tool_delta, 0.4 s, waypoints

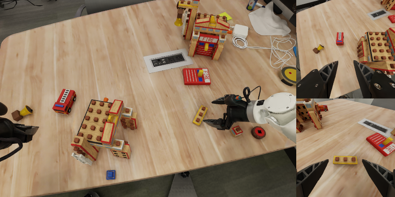R 258 669 333, -61 71 36, 49 -1 87, 89. L -361 521 206, 9 86 50, 98 0 -18, 41. Camera 744, 0 86 51, 100 0 0

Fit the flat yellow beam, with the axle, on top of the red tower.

R490502552499501504501 L500500500500500500501
